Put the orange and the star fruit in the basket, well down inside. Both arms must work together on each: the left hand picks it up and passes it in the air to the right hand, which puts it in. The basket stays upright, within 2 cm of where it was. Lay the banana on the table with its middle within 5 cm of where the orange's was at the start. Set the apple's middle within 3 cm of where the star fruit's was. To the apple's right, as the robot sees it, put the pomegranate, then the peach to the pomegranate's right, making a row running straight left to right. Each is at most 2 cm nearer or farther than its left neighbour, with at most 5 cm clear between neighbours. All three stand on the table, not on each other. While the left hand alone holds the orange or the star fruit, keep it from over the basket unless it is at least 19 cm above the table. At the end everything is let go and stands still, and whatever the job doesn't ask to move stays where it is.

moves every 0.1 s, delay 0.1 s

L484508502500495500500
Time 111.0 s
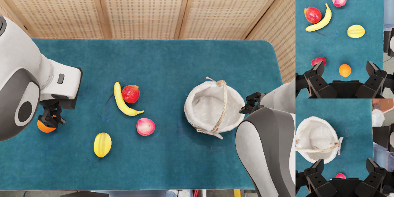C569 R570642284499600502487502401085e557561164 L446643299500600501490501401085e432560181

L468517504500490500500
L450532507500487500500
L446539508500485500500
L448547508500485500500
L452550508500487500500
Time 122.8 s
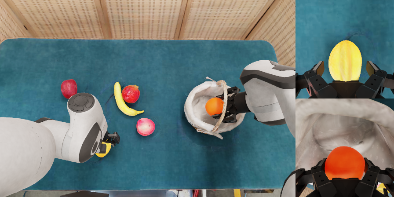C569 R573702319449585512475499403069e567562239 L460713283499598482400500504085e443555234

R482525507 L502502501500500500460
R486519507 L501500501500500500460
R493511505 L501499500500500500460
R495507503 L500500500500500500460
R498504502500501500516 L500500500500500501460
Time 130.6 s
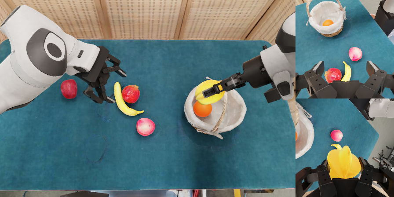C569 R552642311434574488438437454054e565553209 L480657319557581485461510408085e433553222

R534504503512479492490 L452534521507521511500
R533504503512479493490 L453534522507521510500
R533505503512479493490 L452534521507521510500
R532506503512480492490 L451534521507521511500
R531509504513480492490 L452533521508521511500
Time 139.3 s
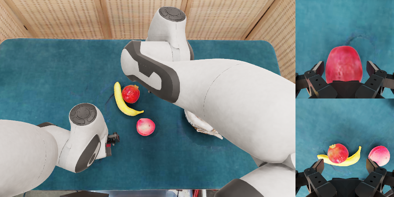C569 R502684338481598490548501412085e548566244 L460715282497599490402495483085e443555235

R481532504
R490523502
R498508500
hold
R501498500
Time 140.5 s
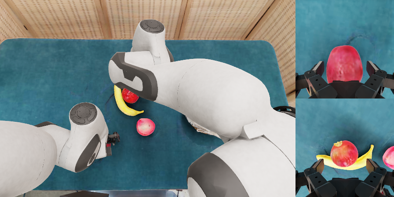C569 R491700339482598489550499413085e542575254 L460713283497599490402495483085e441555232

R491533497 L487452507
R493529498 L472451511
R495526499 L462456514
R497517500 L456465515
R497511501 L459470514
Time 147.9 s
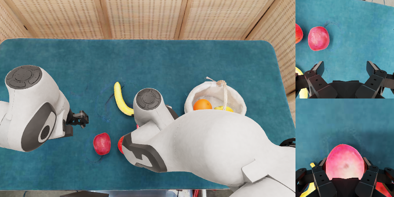C569 R504716301500600499500499400066e542565239 L437682292497599490402495483085e426555200

R500488499 L507502507500498500471
R501475497 L514504513501497500471
R509467477 L529508527502495500474
R517470457 L537511534502493499484
R521497449 L544512541502492499494
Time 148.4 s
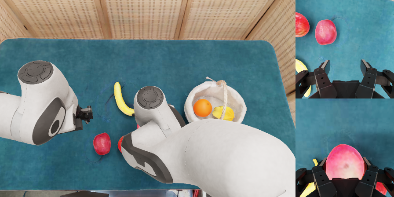C569 R505708299500600499500499400066e545560232 L442683297497600492402495478062e427553206

R517518458 L545512542503491499500
R508530480 L546512543503491499500
R501526496 L545513542503492499500
R498514505 L540512539503493499500
R499508502 L538510535502493499500
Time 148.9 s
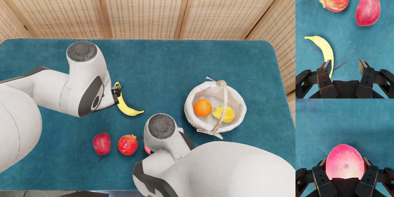C569 R512714282499600499500499400065e546558228 L467690321499600498407499462056e441554233

R499502500501500500519 L526507523501495500500
R499500500501500500519 L517505516501497500500
R500500500500500500519 L506503506
R500500500500500500512 L502501502
hold
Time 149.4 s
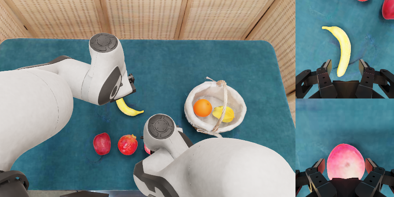C569 R512716282500600500500500400083e545559230 L477692330500600500410500456056e447557242

hold
hold
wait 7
R500490500 L500509500
R500480500 L500518499
R501459499 L499533498
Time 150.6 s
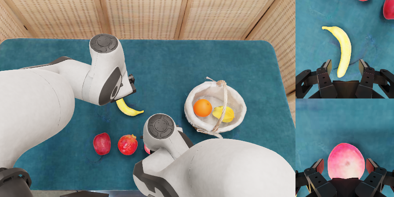C569 R512715282499600500500500400085e546559229 L477693330500600500410500456056e448558243

R502447497 L498541498
R501444497 L498538499
R501449497 L499531500
R501466499 L501523500
R500478499 L500523501
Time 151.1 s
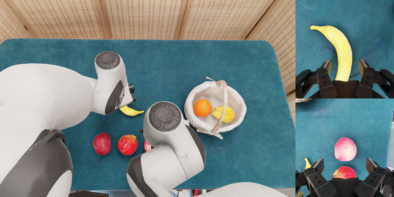C569 R512688282500600500500500400085e556552203 L476713329500600500410500456056e454565255

R500493499 L500517501
L500509501
L501500500500500500460
L500499500500499500460
L500499500500499500460
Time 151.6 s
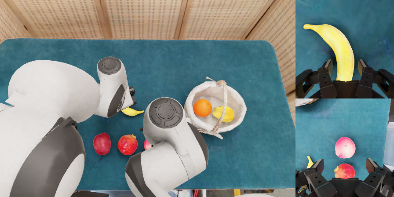C569 R512684282500600500500500400085e558552199 L476719329500600500410500456047e456568260

L500499500500500500460
L500499500500500500467
L500499499500500500470
L500499499500500500470
L497486498500500500470
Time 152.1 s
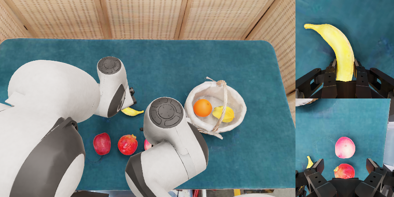C569 R512684282500600500500500400085e558552199 L476719329500600500410500456030e456568260

L494473497
L470468489
L449474481
L433489476
L436495477
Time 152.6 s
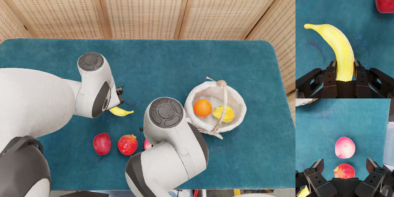C569 R512684282500600500500500400085e558552199 L462708324500600500411500455030e447561249

L438498478
L437498477
L436497477
L437497477
L438498478
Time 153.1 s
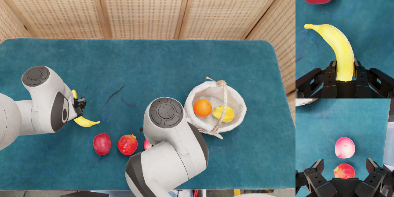C569 R512684282500600500500500400085e558552199 L428707312500600500411500455030e436557241

L438499478
L446510480
L453520483
L476527491
L492526498
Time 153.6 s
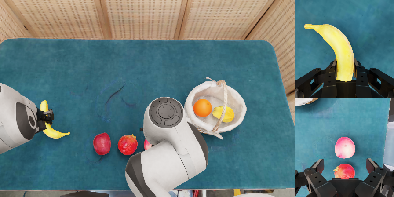C569 R512684282500600500500500400085e558552199 L400712302500600500411500455030e429557243

L504516503
L501509502
L498501500500500500527
L500499500500500500527
L501499500500500500527
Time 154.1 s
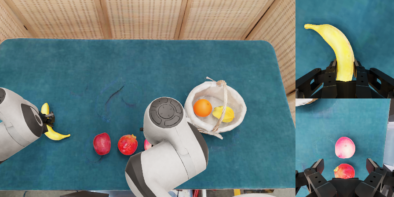C569 R512684282500600500500500400085e558552199 L399718302500600500410500456033e429561252

L500499500500500500519
L500499500500500500510
hold
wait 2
L500487499
L501475499
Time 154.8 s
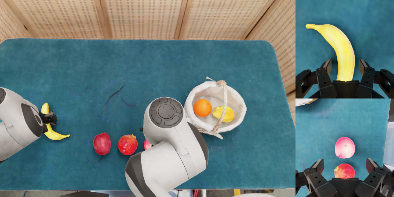C569 R512684282500600500500500400085e558552199 L399718302500600500410500456056e429561252

L502454499
L501443498
L499439497
L499441497
L500458498499500500529
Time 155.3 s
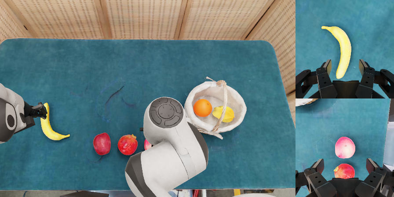C569 R512684282500600500500500400085e558552199 L399692302500600501410500456056e427553221

L501471500499500500529
L501489500499500500526
L500498500499500501516
L500501499500500500507
hold
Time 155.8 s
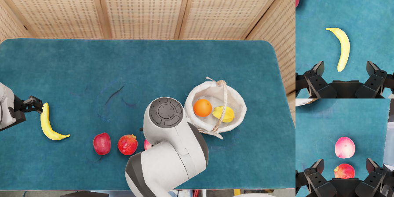C569 R512684282500600500500500400085e558552199 L399682302500600500410500456085e427553208

hold
hold
hold
hold
hold
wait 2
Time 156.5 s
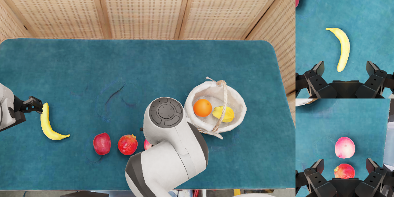C569 R512684282500600500500500400085e558552199 L399682302500600500410500456085e428553208

hold
hold
hold
hold
hold
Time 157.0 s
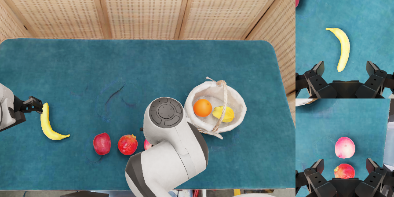C569 R512684282500600500500500400085e558552199 L399682302500600500410500456085e428553208

hold
hold
hold
hold
hold
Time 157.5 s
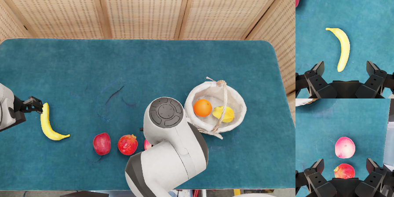C569 R512684282500600500500500400085e558552199 L399682302500600500410500456085e428553208

done
